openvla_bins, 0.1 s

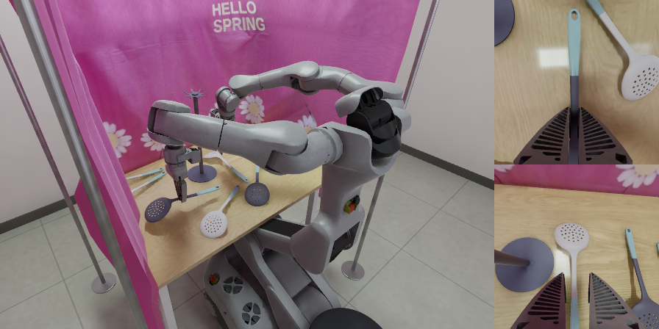R -107 -72 1494, -8 57 82, 77 -49 42, 43. L -265 138 1255, 1 86 50, 59 40 -70, 14. Camera 897, 0 -83 -57

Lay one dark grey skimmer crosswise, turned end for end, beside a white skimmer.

128 128 128 128 128 128 93 125 126 130 129 139 137 0
